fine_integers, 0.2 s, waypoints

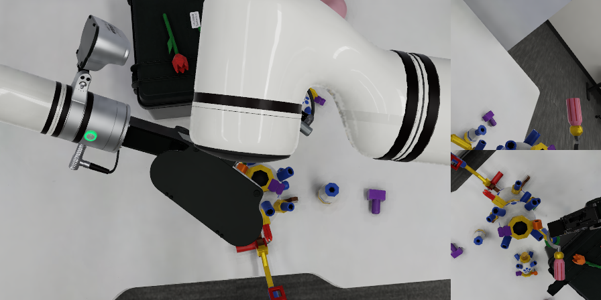R 373 -30 398, 32 -13 -94, 62 78 11, 25. L 332 17 311, -19 -87 -46, -59 -28 76, 4. Camera 160 27 977, 27 -1 -96, -5 -100 0
37289,-2974,39785,9487,26204,-110,2537,33174,1742,31108,19135,-7621,2062,392

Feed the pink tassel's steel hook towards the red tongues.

37005,-2328,37381,9262,26259,-178,2608,33174,1742,31108,19136,-7621,2069,0
